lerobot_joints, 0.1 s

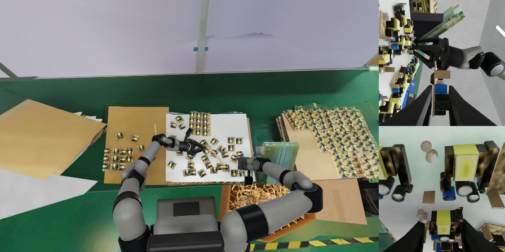R joints -65 66 -104 -92 -76 -17 -16, 324 -339 16, 25 -2 -97, 6 100 0, 34. L joints -27 10 -40 -57 71 63 -54, 400 -109 86, -15 -99 2, 2 1 100, 16. Camera 63 -5 1163, 40 -3 -91, -4 -100 1
{"right_j1.pos": -65.3, "right_j2.pos": 66.2, "right_j3.pos": -103.5, "right_j4.pos": -91.9, "right_j5.pos": -75.5, "right_j6.pos": -16.7, "right_j7.pos": -16.2, "right_grip.pos": 38, "left_j1.pos": -27.3, "left_j2.pos": 9.7, "left_j3.pos": -39.7, "left_j4.pos": -57.1, "left_j5.pos": 71.2, "left_j6.pos": 62.9, "left_j7.pos": -54.0, "left_grip.pos": 18}

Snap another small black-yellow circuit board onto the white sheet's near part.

{"right_j1.pos": -65.2, "right_j2.pos": 66.1, "right_j3.pos": -103.6, "right_j4.pos": -91.8, "right_j5.pos": -75.8, "right_j6.pos": -16.5, "right_j7.pos": -16.2, "right_grip.pos": 40, "left_j1.pos": -27.3, "left_j2.pos": 9.7, "left_j3.pos": -39.7, "left_j4.pos": -57.1, "left_j5.pos": 71.2, "left_j6.pos": 62.9, "left_j7.pos": -54.0, "left_grip.pos": 0}
